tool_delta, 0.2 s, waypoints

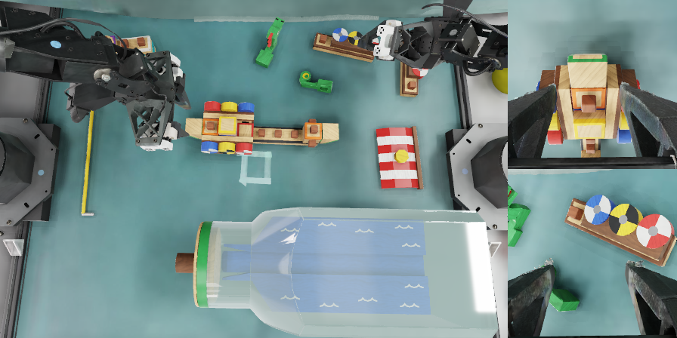R 227 571 353, -52 71 47, 85 49 20, 52. L -121 582 213, 28 96 -1, 4 -1 100, 45. Camera 667, 1 98 21, 100 -1 0

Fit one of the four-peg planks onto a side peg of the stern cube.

R524536499480498560501 L500500500500500500501
